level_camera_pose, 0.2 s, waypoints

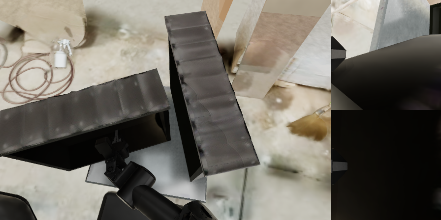R -238 816 246, -18 45 87, 95 -14 27, 0. L -476 817 238, 79 62 -1, 4 -6 -100, 0. Camera 872, -4 92 40, 100 4 0
R440704312482545587595486527000 L381704309579562499504494400000

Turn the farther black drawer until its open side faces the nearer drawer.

R440704315482545587595486527000 L381704306578563499503494400000
